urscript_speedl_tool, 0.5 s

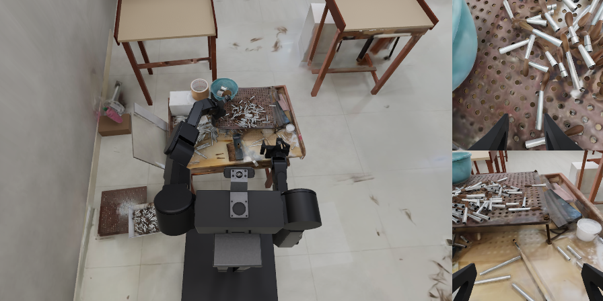R 263 1151 642, -2 33 94, 100 4 1, 99. L -4 1164 843, 45 81 37, 52 11 -85, 33. Camera 1263, 1 89 46, 100 -1 0

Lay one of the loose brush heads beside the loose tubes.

speedl(in_tool([0.000, 0.000, 0.000, 0.00, 0.00, 0.00]), a=5) # right
rq_move(2) # right
speedl(in_tool([-0.002, 0.001, 0.005, 0.00, 0.00, 0.00]), a=5) # left
rq_move(169) # left
